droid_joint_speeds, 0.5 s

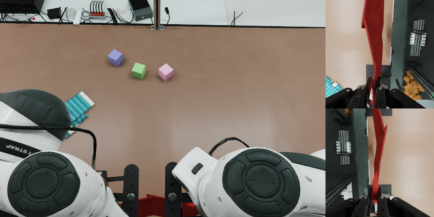R joints 27 -38 47 -95 28 70 -11, -109 -120 553, 0 0 -100, 100 0 0, 12. L joints -97 -19 -7 -102 -2 81 -15, -108 117 526, 0 2 -100, -100 -2 0, 13. Camera -147 -15 1145, 44 -1 -90, 1 -100 2

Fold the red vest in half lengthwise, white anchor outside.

[-0.02, -0.02, -0.11, -0.20, -0.06, 0.12, -0.22, 1.00, 0.08, -0.08, 0.12, -0.17, 0.04, 0.09, 0.21, 1.00]
